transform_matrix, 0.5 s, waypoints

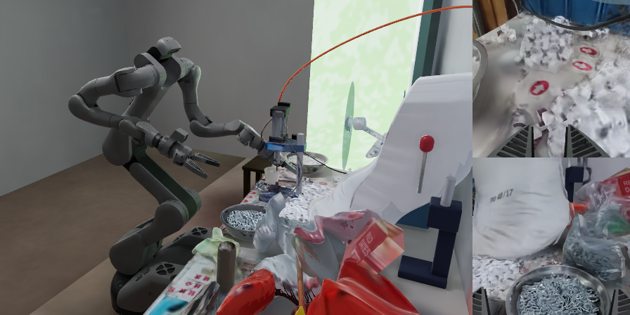R 338 -257 238, 93 0 -37, 0 -100 -1, 119. L 592 250 69, 71 34 -62, 43 -90 0, 31. Camera 989 -1727 877, -33 88 -34, 94 35 0
right matrix: 0.374 0.001 0.927 0.338 -0.004 -1.000 0.003 -0.257 0.927 -0.005 -0.374 0.238; gripper: 0.119
left matrix: 0.559 0.427 0.711 0.592 0.260 -0.904 0.338 0.250 0.788 -0.004 -0.616 0.069; gripper: 0.031

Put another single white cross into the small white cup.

left matrix: 0.534 0.459 0.710 0.599 0.281 -0.888 0.363 0.252 0.797 0.006 -0.604 0.067; gripper: 0.032
